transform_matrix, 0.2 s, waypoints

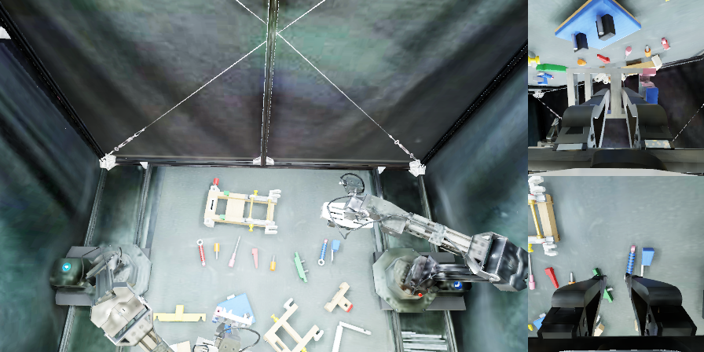R 135 -215 184, 11 18 -98, -14 -97 -19, 20. L -142 95 123, 87 -13 -47, 24 96 17, 13. Camera -215 28 1236, 44 -2 -90, 1 -100 3
right matrix: 0.983 -0.145 0.110 0.135 -0.163 -0.971 0.177 -0.215 0.081 -0.192 -0.978 0.184; gripper: 0.020
left matrix: -0.429 0.238 0.871 -0.142 0.263 0.956 -0.132 0.095 -0.865 0.172 -0.472 0.123; gripper: 0.013

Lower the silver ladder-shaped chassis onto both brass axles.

right matrix: 0.982 -0.152 0.112 0.136 -0.170 -0.969 0.177 -0.217 0.082 -0.193 -0.978 0.184; gripper: 0.021
left matrix: -0.553 0.125 0.824 -0.108 0.261 0.965 0.029 0.090 -0.791 0.231 -0.566 0.143; gripper: 0.000
